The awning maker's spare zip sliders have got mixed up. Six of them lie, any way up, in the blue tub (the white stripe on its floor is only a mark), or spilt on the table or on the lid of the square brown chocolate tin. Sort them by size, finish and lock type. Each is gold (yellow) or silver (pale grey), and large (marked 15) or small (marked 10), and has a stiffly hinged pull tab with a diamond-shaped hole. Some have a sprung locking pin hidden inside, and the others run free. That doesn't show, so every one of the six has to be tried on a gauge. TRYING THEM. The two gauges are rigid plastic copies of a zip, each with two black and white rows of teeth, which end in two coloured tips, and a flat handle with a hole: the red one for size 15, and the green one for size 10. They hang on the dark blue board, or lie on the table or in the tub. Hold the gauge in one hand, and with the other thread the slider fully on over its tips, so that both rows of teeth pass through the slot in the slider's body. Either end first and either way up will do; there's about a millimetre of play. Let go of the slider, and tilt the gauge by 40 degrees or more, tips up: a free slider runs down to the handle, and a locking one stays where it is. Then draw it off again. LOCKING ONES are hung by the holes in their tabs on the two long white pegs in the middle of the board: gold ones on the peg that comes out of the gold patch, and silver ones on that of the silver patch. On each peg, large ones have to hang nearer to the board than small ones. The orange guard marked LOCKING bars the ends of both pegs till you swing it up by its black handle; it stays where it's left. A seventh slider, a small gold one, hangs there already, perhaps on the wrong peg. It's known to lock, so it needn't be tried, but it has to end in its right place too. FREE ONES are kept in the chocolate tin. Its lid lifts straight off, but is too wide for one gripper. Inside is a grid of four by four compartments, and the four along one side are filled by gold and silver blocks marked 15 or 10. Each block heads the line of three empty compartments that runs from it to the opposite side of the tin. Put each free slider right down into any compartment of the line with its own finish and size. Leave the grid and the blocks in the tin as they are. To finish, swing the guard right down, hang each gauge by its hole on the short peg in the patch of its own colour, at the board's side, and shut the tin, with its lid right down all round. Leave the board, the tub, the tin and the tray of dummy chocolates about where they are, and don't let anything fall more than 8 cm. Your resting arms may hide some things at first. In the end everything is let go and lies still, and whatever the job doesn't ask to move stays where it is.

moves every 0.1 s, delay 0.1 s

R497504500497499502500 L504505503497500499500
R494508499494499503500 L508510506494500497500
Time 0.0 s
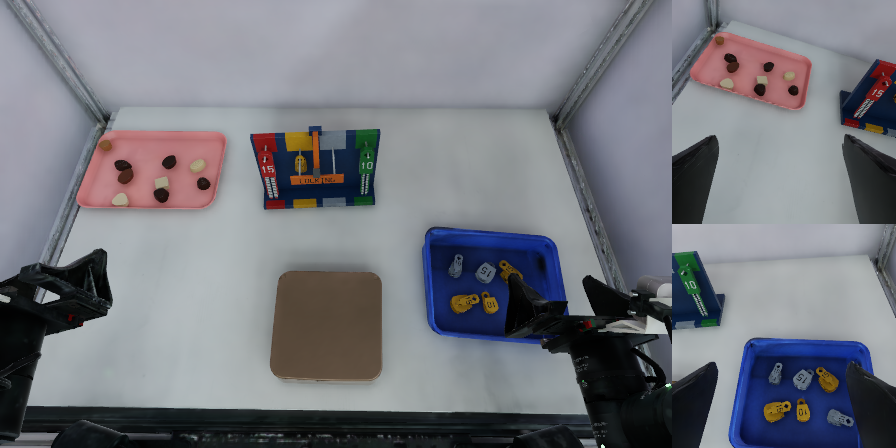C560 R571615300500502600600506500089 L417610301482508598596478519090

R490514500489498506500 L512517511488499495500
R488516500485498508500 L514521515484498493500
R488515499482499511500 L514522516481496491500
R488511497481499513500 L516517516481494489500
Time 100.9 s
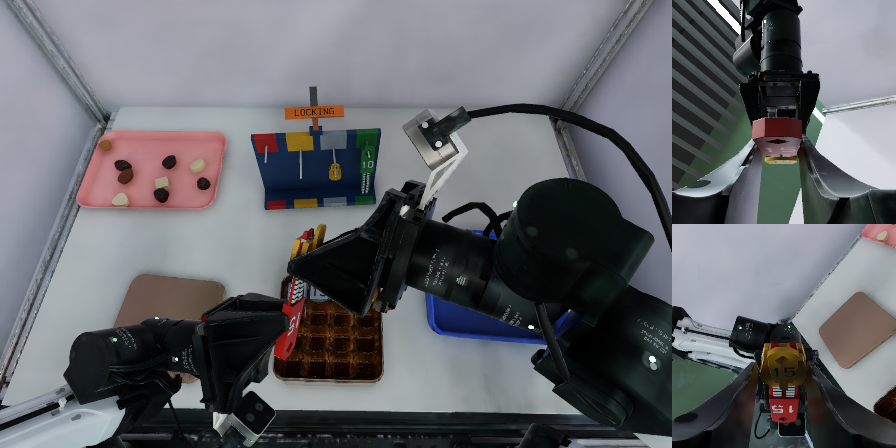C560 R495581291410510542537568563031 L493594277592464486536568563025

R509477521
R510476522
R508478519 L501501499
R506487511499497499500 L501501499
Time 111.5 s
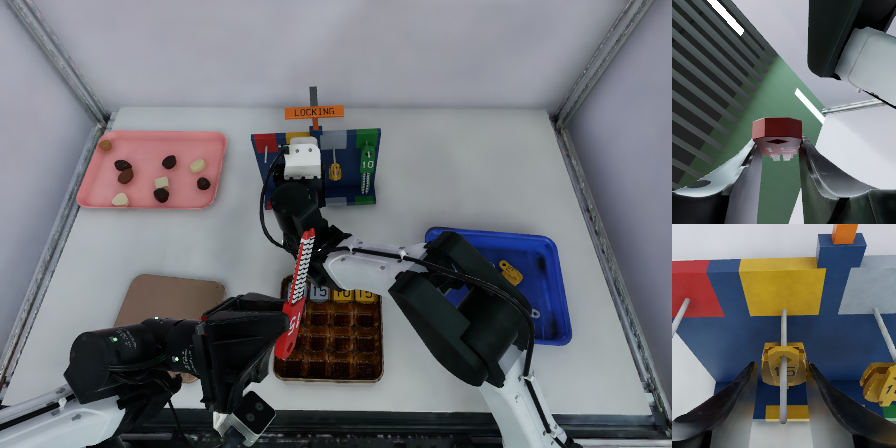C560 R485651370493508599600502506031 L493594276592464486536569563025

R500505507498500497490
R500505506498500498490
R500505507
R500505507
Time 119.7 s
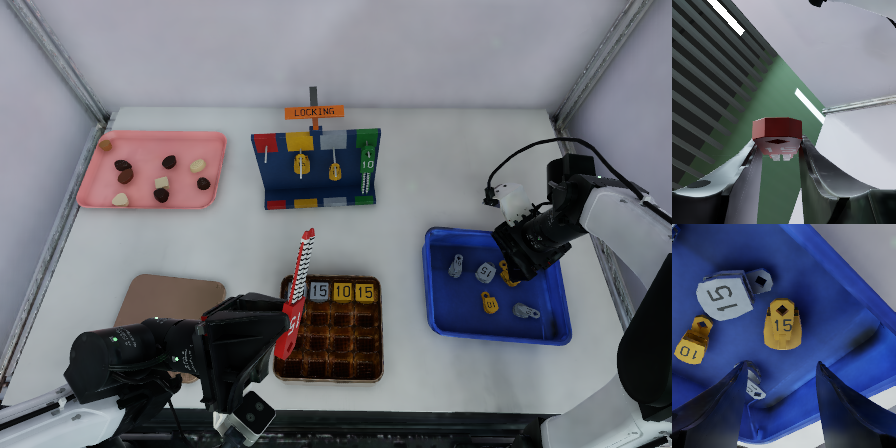C560 R588672327487598517581500559045 L493594276592464486536569563025

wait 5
R499508499
R499515500
R499515500
R500515504
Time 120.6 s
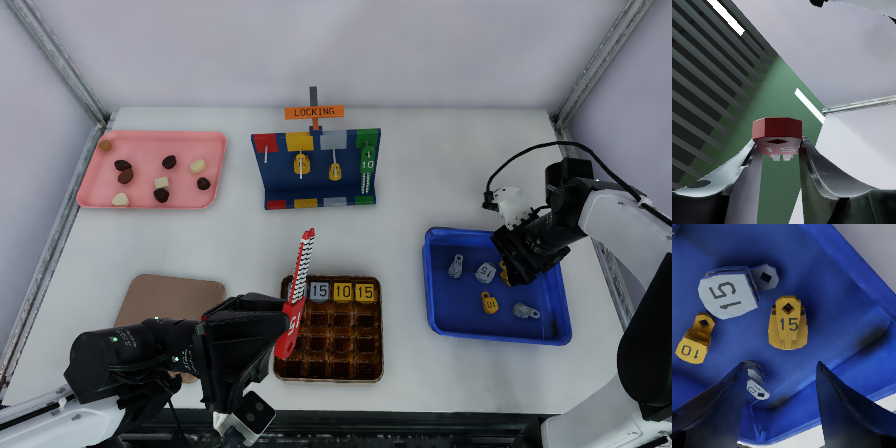C560 R588674325487598515581502559045 L493594276592464486536569563025

R500514507
R500513507
R500511507
R500510506
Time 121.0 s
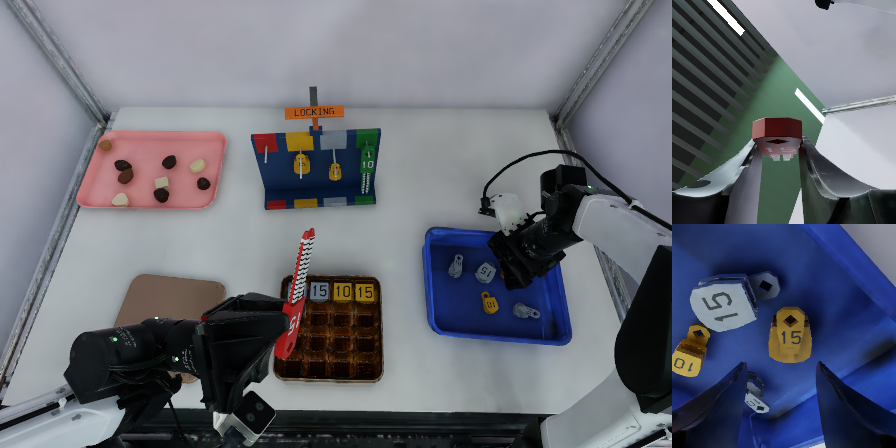C560 R588678325487598515581502559045 L493594276592464486536569563025

R500509507
R500510506
R500512505
R500509505
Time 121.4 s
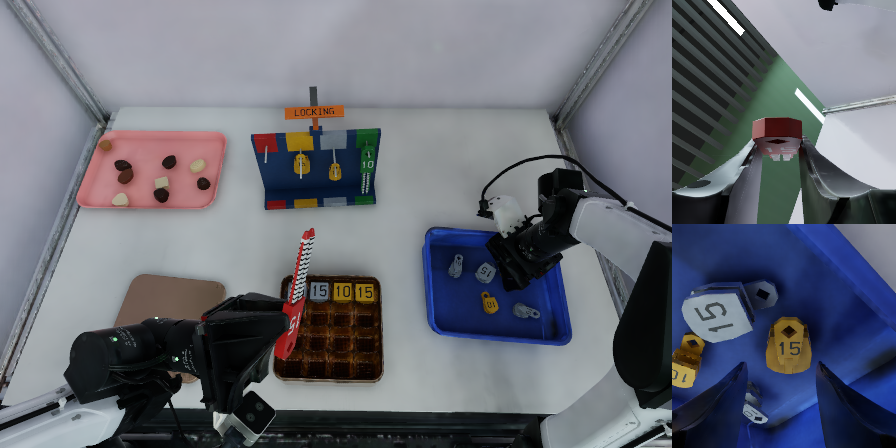C560 R588680325487598515581502559045 L493594276592464486536569563025

R500506505
R500503506
R500502506
R500502505
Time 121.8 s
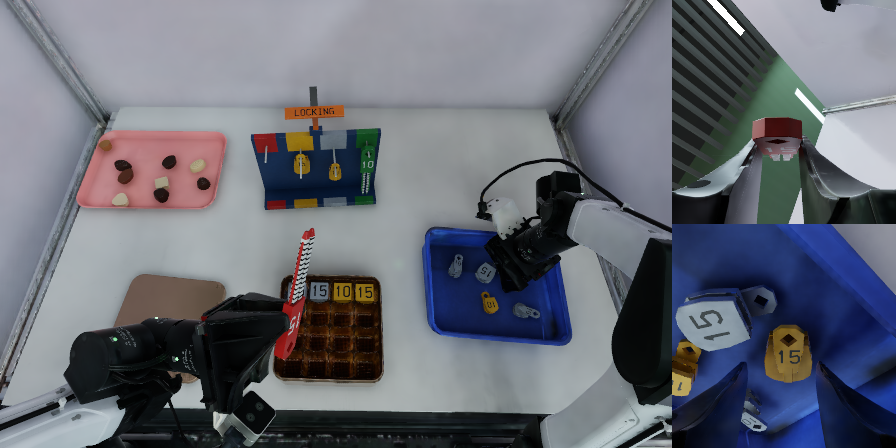C560 R588682325487598515581501559045 L493594276592464486536569563025

R499502504
R499502504
R499502502
hold
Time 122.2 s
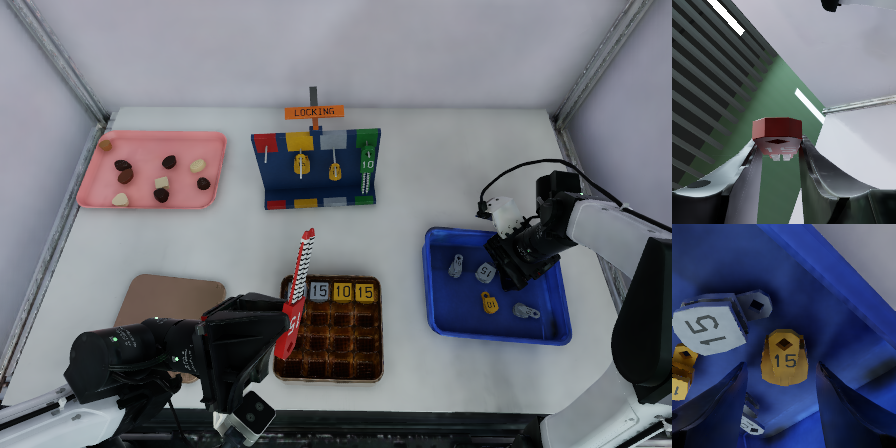C560 R588682326487598517581501559045 L493594276592464486536569563025

hold
hold
hold
hold
R500500500499500500460
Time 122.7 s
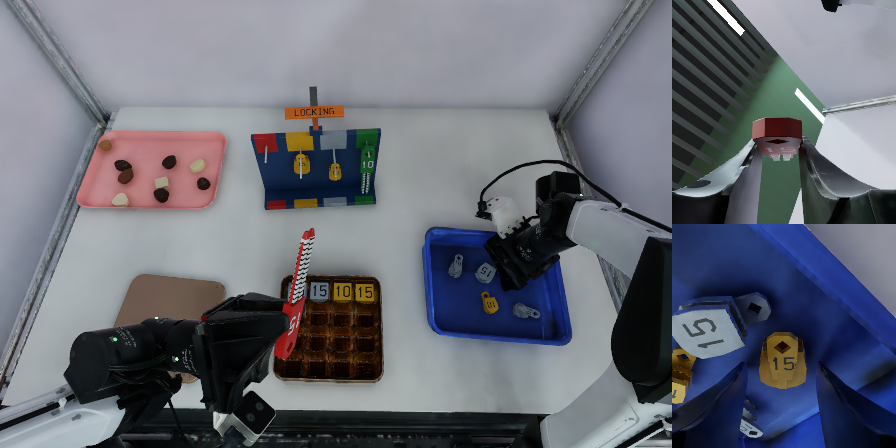C560 R589682326487598517581500559045 L493594276592464486536569563025

R500499500499500500460
R500499500499500500467
R500499500499500500471
R500499500499500500471
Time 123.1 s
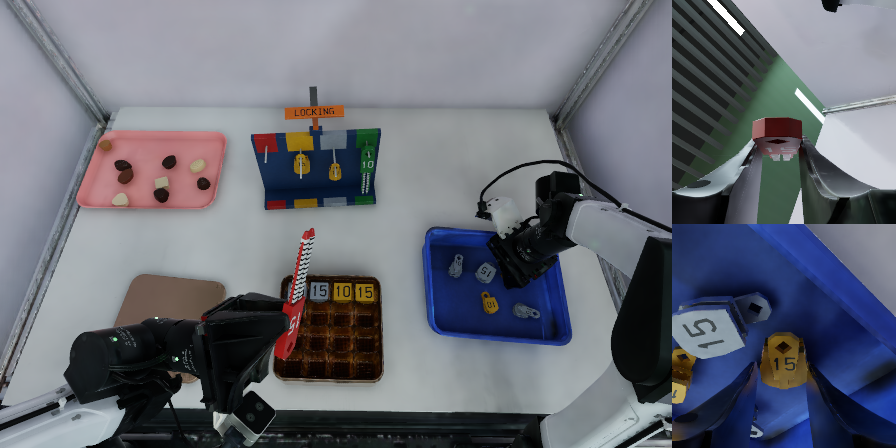C560 R589682326487598517581500559031 L493594276592464486536569563025

R500499500499500500471
R500490501
R500481501
R497468500502501503490
R494457500504501507490
R482443497507502514490
